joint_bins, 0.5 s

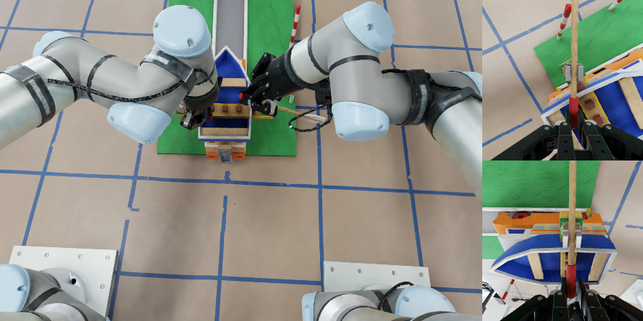R joints 96 -96 120 -125 -56 -266, 423 -43 239, 10 58 -81, -99 -4 -15, 17. L joints -117 -90 -112 -59 92 269, 396 45 201, 14 -2 -99, 89 -44 14, 12. Camera -4 -44 900, 39 1 -92, 5 -100 1

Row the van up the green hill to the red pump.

128 128 128 128 128 128 52 143 134 129 115 101 157 0
